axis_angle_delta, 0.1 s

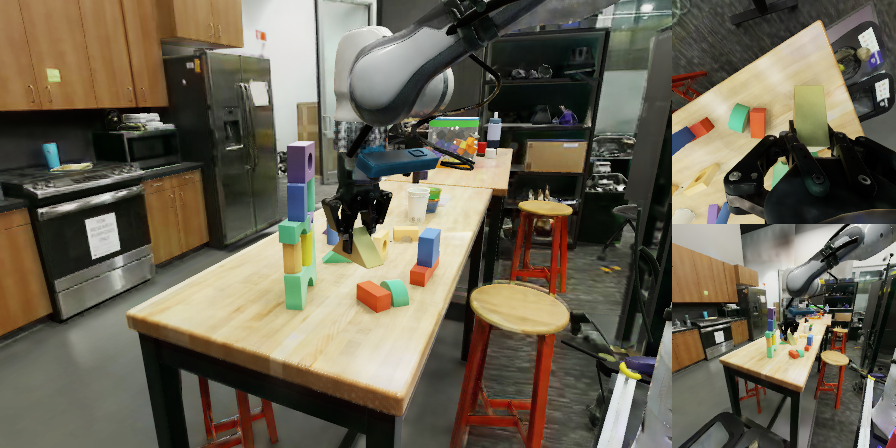R 482 45 177, 2 0 -100, 27 96 1, 37. Camera 88 580 424, 61 -74 -30, -77 -63 -1

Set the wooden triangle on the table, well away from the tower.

position: -2.4 0.3 -3.8; rotation: -0.06 -0.14 0.99 7.3; gripper: 0.0
